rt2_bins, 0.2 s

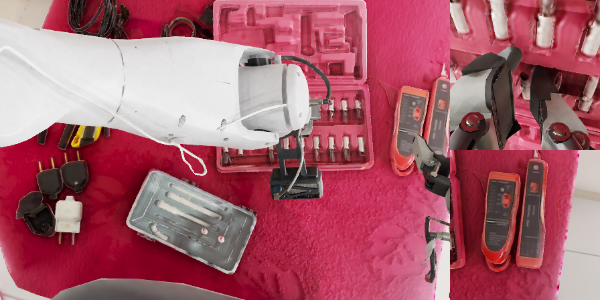R 450 -230 163, 80 15 -59, 18 -98 0, 121. L 459 -17 21, 23 -20 -95, -29 92 -26, 5. Camera 197 8 956, 19 6 -98, 29 -96 0

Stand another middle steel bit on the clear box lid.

0 128 128 128 128 128 128 0 128 128 130 128 128 128 255
